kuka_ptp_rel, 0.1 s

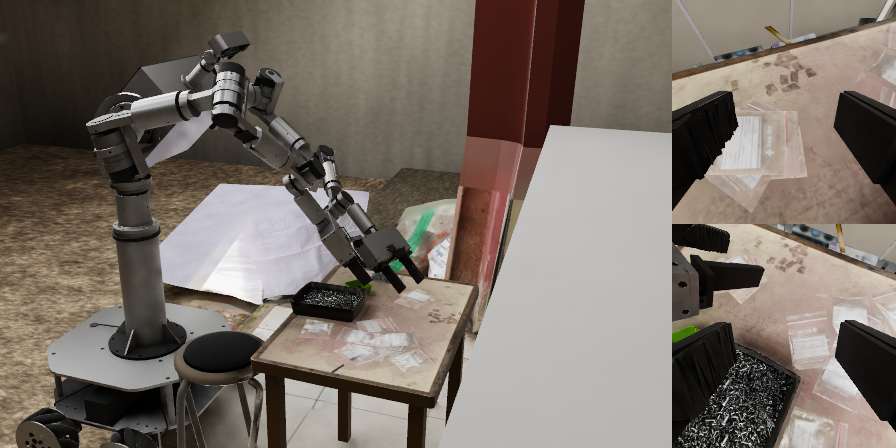R joints 64 69 -53 -78 72 31 74, 552 -157 134, 52 26 -81, 46 -89 1, 72. L joints -20 86 -3 -37 -17 39 -73, 645 -31 66, 72 -30 -62, -39 -92 1, 72. Camera 1024 -1686 848, -31 89 -34, 94 33 0

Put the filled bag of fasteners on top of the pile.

R: GRIP(72.0)
L: PTP_REL {A1 0.04, A2 -2.35, A3 1.45, A4 -5.07, A5 0.12, A6 3.43, A7 -3.68}
